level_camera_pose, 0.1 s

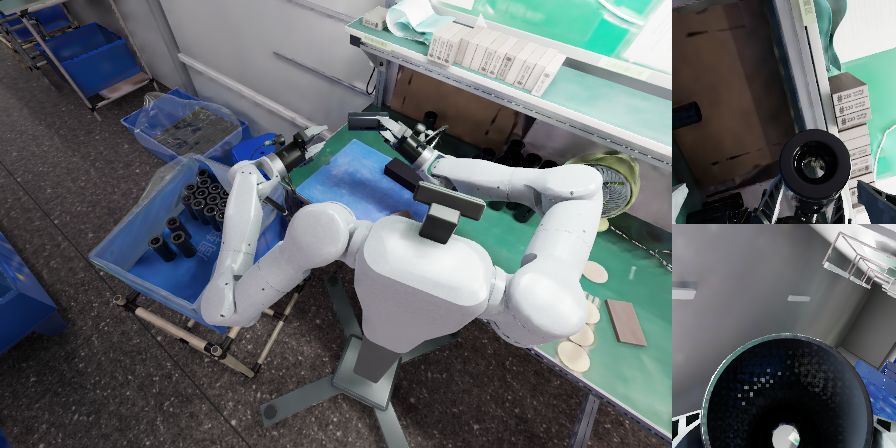R 122 566 736, -79 -36 50, -2 83 56, 52. L -32 594 701, 77 -7 63, 11 -96 -25, 75. Camera 860, 0 83 56, 100 0 0
R530642434421464550498583556052 L492648425577493563511404475075

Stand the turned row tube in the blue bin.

R530642434420465549499582557034 L499645424583486554503405470076
